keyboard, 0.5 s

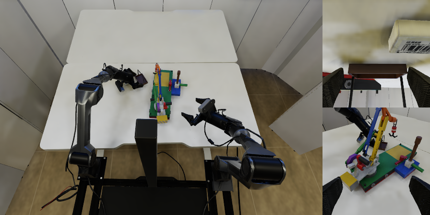R 158 768 443, -68 37 64, 68 0 73, 99. L -129 949 741, 61 72 34, -50 1 87, 93. Camera 968, 2 87 50, 100 -2 0

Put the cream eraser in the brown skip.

L> a24 r15 s29 i5 e14 j15 x5
